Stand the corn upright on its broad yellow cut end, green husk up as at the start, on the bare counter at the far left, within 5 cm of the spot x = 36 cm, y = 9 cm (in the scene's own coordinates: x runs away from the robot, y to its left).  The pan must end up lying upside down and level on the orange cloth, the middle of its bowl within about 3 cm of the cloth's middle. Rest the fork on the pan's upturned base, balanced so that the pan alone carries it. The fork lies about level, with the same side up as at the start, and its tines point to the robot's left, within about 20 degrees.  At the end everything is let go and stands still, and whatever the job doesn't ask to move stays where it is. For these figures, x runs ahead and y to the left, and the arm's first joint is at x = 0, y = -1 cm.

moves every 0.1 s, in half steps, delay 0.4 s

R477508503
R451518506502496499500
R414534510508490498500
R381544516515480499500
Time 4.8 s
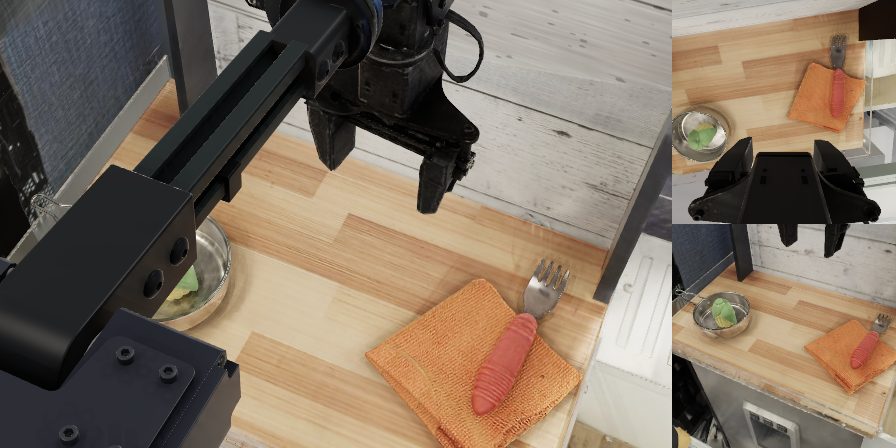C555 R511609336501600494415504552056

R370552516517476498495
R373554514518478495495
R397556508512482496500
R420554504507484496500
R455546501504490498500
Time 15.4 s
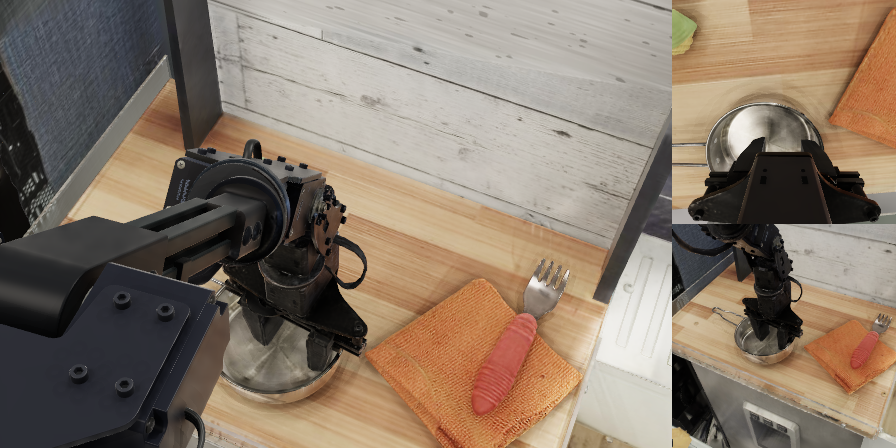C555 R498644327500600500412500547034

R500454500
R521442500
R542440502
R586460499
R617480498
R629498492497506499505
R622510491494506501505
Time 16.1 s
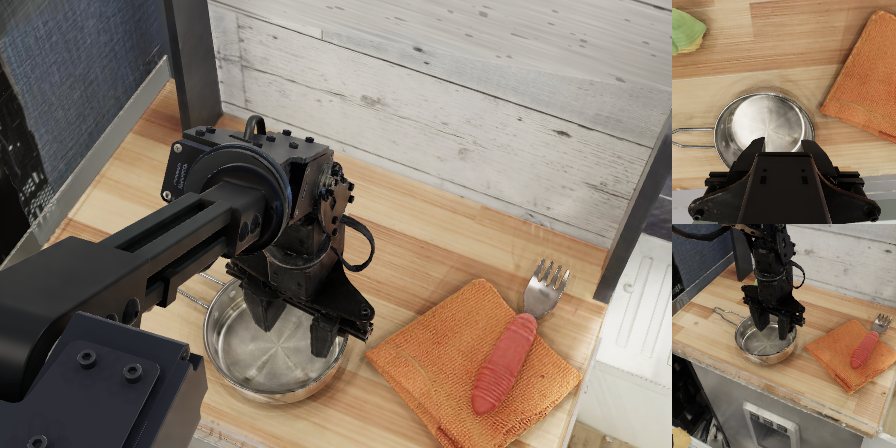C555 R501635326499600500412499547034

R595528492495506503505
R573540492496504502500
R537540493
R515534499
R502520504
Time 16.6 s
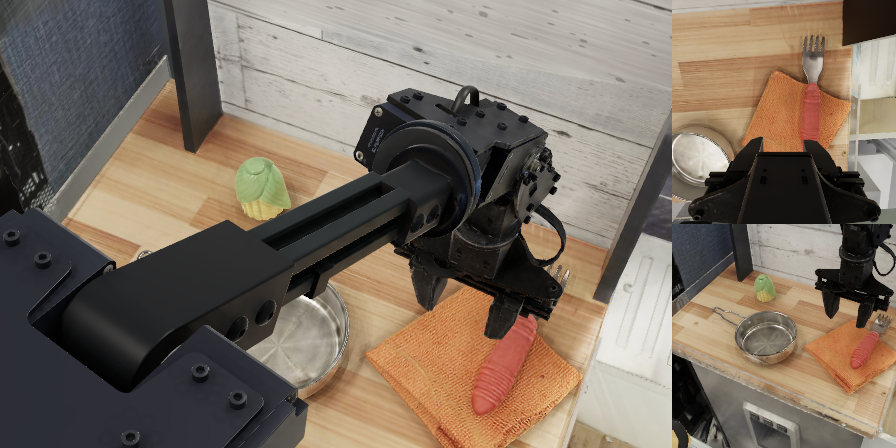C555 R530633326501600501411500547039

R498508501
hold
hold
hold
hold
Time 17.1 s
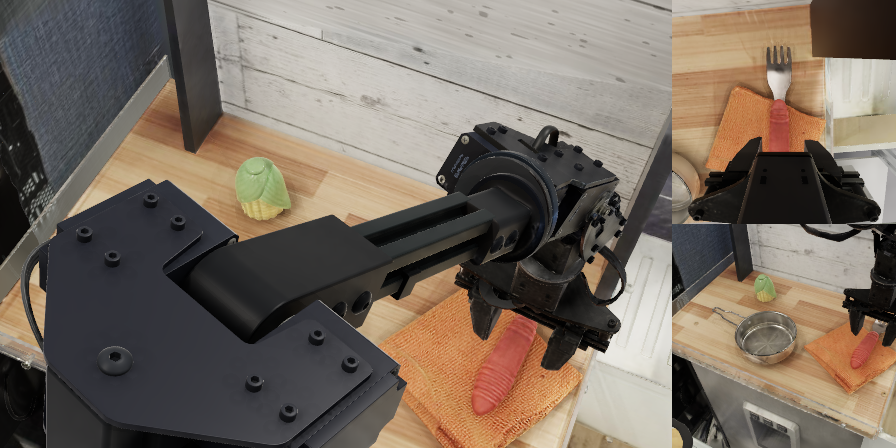C555 R534638326500600500412500547039

R498516501
R501530502
R498534501
R497530499
R496518497499500503470
R496506497498500501470
R497502499498500501483
R499502498500500500491
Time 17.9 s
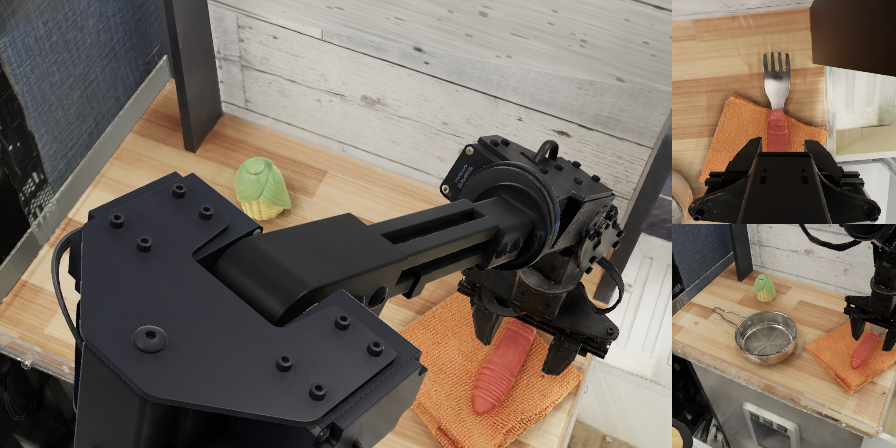C555 R535643327501600502412500547033

R499502498500500500491
R497502499498500501490
hold
hold
hold
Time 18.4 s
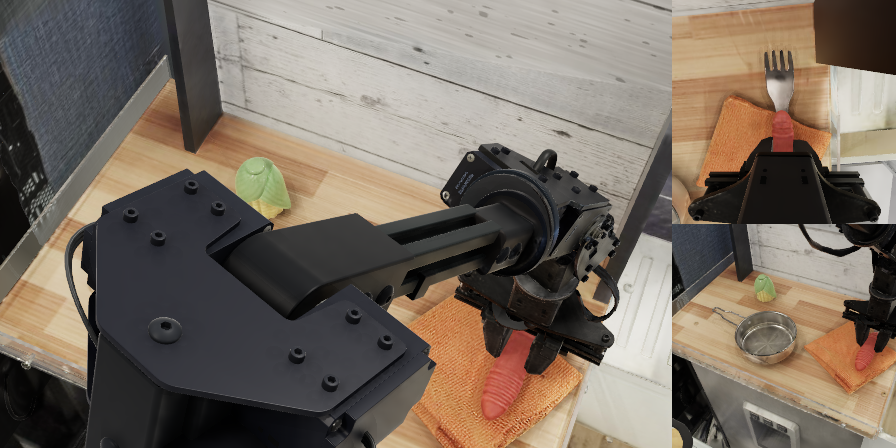C555 R535644327501600502412500547020

hold
R499478498
R500456500
R489440513502484499490
R478434528504470498490
R469446544503448496490
R457464555503428496490
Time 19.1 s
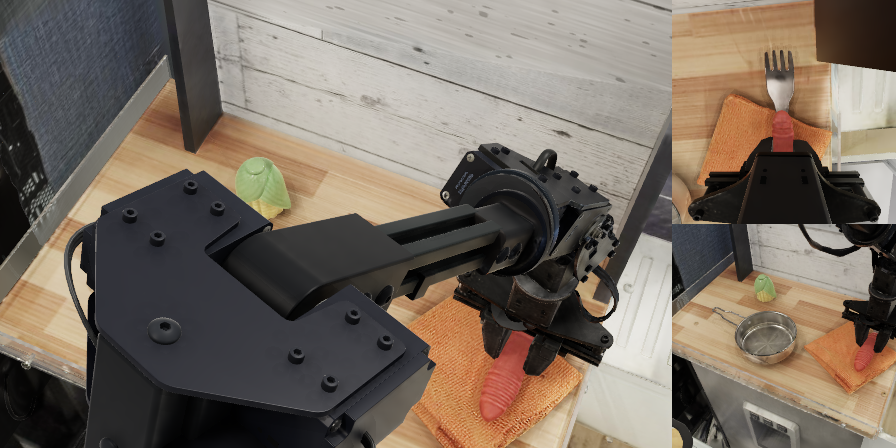C555 R533643325498600499412498547020

R450482559502418499490
R448490560502416499490
R449500557502420499490
R447508558500420500490
R453524548498430501490
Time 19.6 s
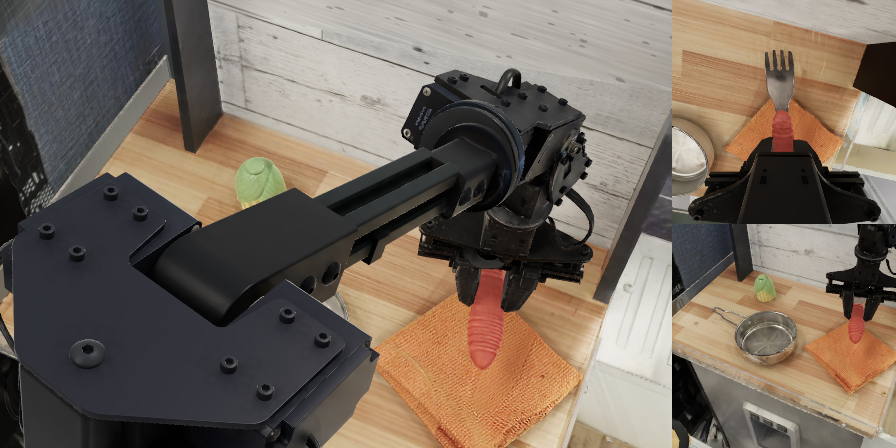C555 R526632334499600500400499502020

R461536541500440500490
R476548527500464500490
R486552517502484499490
R493542508500494500490
R496530505
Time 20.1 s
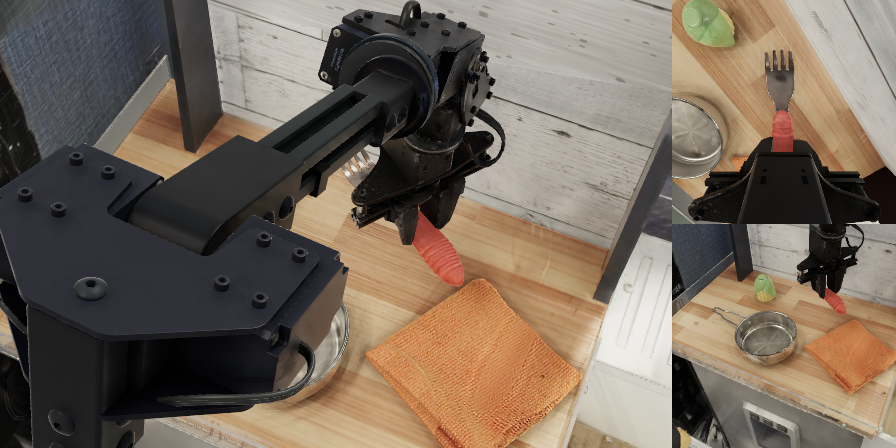C555 R516636346499600499421499439020

R497514504
R497502504
R497502504
R497502504
R496502502
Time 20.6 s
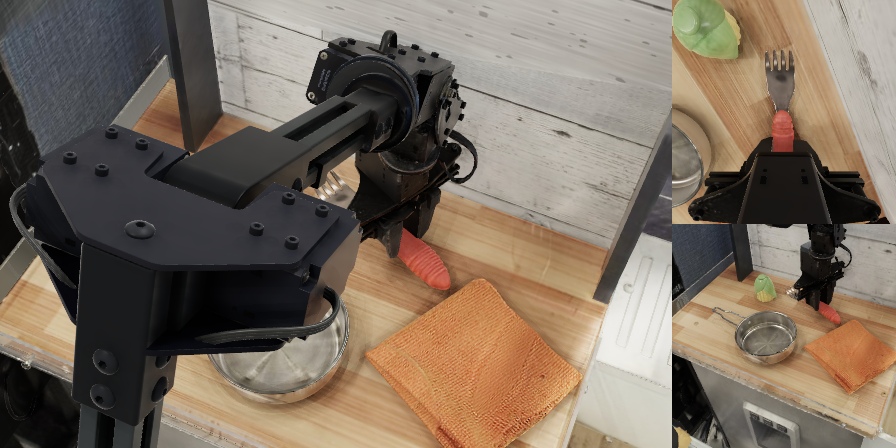C555 R515644349500600500425500434020

R496502502
hold
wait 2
R498500501500498500515
R498500501500498500515
R500500500500500500511
